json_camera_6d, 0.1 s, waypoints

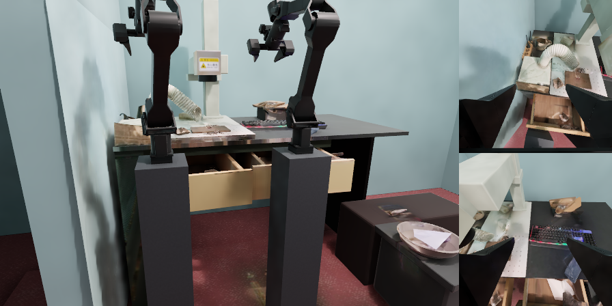R 150 -390 1155, -19 39 90, 97 -6 24, 86. L -289 -341 938, -27 53 81, 92 -10 37, 85. Camera 237, 0 -96 -27
{"right": {"position": [0.150, -0.390, 1.155], "rotation": [-0.148, -0.920, 0.363, 0.970, -0.063, 0.235], "gripper": 0.086}, "left": {"position": [-0.289, -0.341, 0.938], "rotation": [-0.280, -0.842, 0.460, 0.923, -0.104, 0.372], "gripper": 0.085}}

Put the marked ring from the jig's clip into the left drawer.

{"right": {"position": [0.150, -0.390, 1.155], "rotation": [-0.147, -0.920, 0.363, 0.970, -0.062, 0.235], "gripper": 0.086}, "left": {"position": [-0.290, -0.340, 0.939], "rotation": [-0.283, -0.843, 0.457, 0.920, -0.104, 0.377], "gripper": 0.086}}
